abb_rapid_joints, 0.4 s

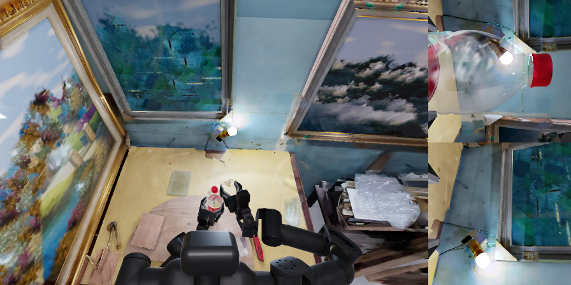R joints -42 -63 58 -152 -75 15 -61, 407 -77 375, 92 35 -17, 35 -94 -1, 61. L joints 8 19 -41 -121 5 10 25, 411 -18 211, 94 -35 -1, -35 -94 1, 82. Camera -78 -8 1236, 65 0 -76, 3 -100 2
T_ROB_R: MoveAbsJ [-42.1,-63.2,57.5,-151.8,-74.8,14.7,-61.1], vmax, fine, tool0;
T_ROB_R: g_MoveTo 61.2;
T_ROB_L: MoveAbsJ [7.9,19.0,-40.9,-120.9,5.5,9.7,24.9], vmax, fine, tool0;
T_ROB_L: g_MoveTo 81.9;

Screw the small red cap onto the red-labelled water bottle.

T_ROB_R: MoveAbsJ [-30.6,-81.9,51.0,-152.7,-72.4,1.5,-48.7], vmax, fine, tool0;
T_ROB_R: g_MoveTo 62.2;
T_ROB_L: MoveAbsJ [-2.6,17.6,-36.1,-113.3,12.1,11.3,20.1], vmax, fine, tool0;
T_ROB_L: g_MoveTo 60.1;
